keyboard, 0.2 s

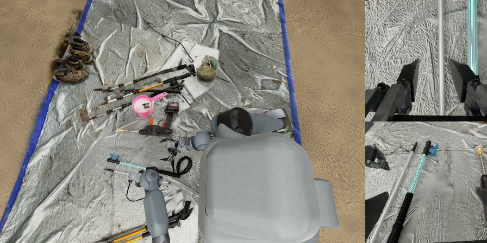R -135 1095 248, -81 58 -4, -6 -1 100, 101. L -284 1220 103, -42 91 8, 20 0 98, 36. Camera 1329, 0 93 37, 100 0 0

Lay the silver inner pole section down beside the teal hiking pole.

esc
